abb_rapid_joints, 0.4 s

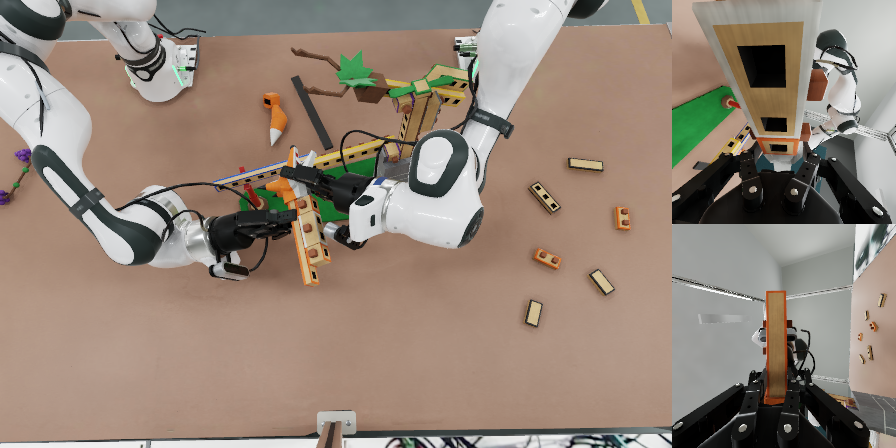R joints -17 52 46 -96 91 106 -52, 597 -54 344, -4 92 38, -6 38 -92, 31. L joints -30 38 -3 -75 -69 102 7, 513 -58 344, -44 -83 -35, 3 -40 92, 67. Camera 867 30 1046, -34 -1 -94, 2 100 -2
T_ROB_R: MoveAbsJ [-17.3,52.0,46.5,-96.2,91.2,106.0,-51.7], vmax, fine, tool0;
T_ROB_R: g_MoveTo 31.5;
T_ROB_L: MoveAbsJ [-29.6,37.8,-3.1,-74.9,-69.3,101.5,7.4], vmax, fine, tool0;
T_ROB_L: g_MoveTo 67.3;

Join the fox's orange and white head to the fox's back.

T_ROB_R: g_MoveTo 0.0;
T_ROB_L: MoveAbsJ [-29.6,38.0,-3.5,-75.2,-70.6,102.9,7.0], vmax, fine, tool0;
T_ROB_L: g_MoveTo 66.9;
